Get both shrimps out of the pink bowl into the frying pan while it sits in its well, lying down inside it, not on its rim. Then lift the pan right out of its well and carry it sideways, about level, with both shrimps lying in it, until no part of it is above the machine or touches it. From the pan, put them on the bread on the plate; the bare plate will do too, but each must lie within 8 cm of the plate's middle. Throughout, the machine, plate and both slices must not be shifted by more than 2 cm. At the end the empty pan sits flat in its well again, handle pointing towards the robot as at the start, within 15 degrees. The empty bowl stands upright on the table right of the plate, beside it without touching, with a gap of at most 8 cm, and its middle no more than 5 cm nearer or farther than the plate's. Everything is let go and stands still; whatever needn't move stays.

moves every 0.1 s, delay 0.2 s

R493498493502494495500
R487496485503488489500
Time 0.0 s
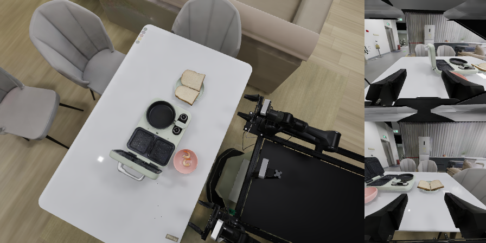C575 R579756341409511540540498592083 L515751214412504547547503588083

R475493474506480481500
R468490468509475476500
R461492462512472473500
R458494459513471473500
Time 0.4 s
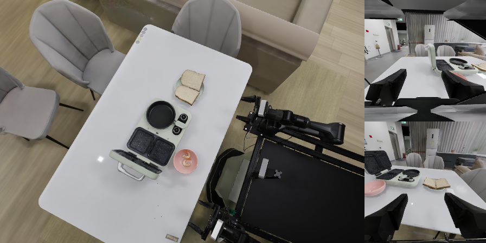C575 R573755334406526523521491597083 L515751214412504547547503588083

R455498454514471473492
R453501450514471473492
R453506445515471474483
R454509442516472475487
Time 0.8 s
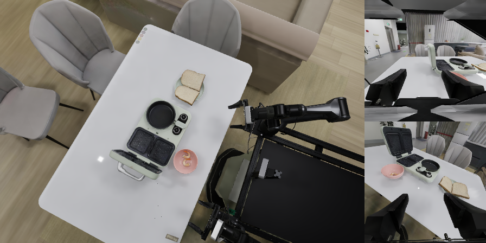C575 R560753321413550499487480597078 L515751214412504547547503588083

R457512439516474476481
R460514437516475477487
R465516437517476479485
R469517437517476481491
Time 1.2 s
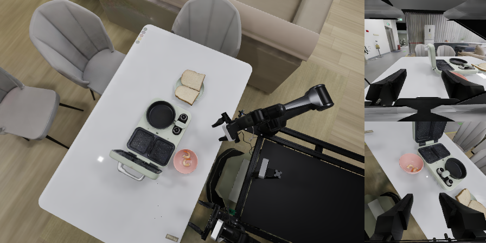C575 R542758298438577484447475581051 L515751214412504547547503588083

R474518438517478482492
R478518439517478483500
R486513451515482486500
R493507464512485489500
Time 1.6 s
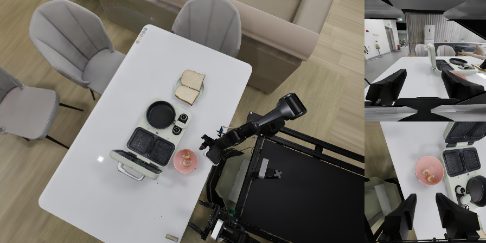C575 R529767275460590484423477560039 L515751214412504547547503588083

R501497484508491494500
R506488498504496497500
R509483505
R509480507
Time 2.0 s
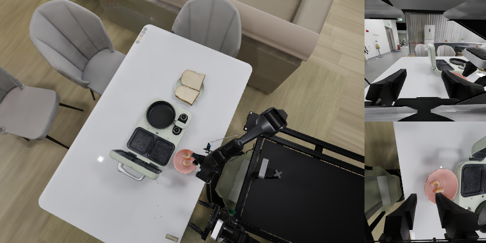C575 R525774264471595489414479548039 L515751214412504547547503588083

R509480507
R509481507
R508482506
R505485504
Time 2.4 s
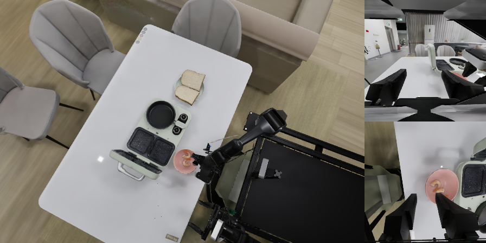C575 R525773265472595489414480547039 L515751214412504547547503588083

R503491503
R502497501
hold
hold
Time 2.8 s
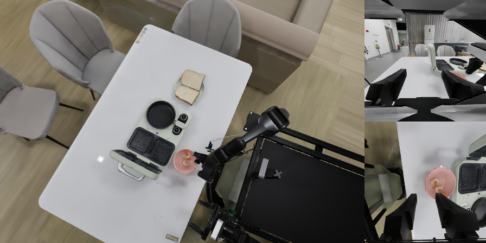C575 R527769266471595489414479547039 L515751214412504547547503588083

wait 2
R496511499
R492520497
R489530495
R487539495
R488539496
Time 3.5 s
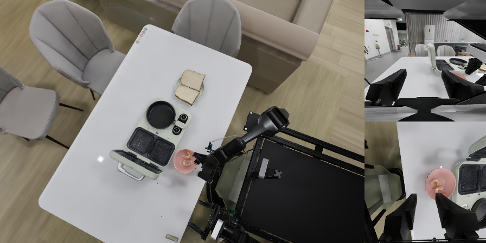C575 R525772264471595489414479547039 L515751214412504547547503588083

R488537497
R490532498
R491529499
R492523501
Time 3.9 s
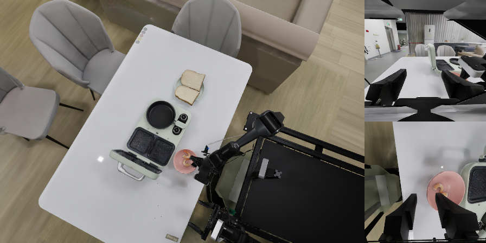C575 R523783262471595489413480546039 L515751214412504547547503588083

R494517502
R495511503501501500491
R496507504501501500491
R496506504500501501495
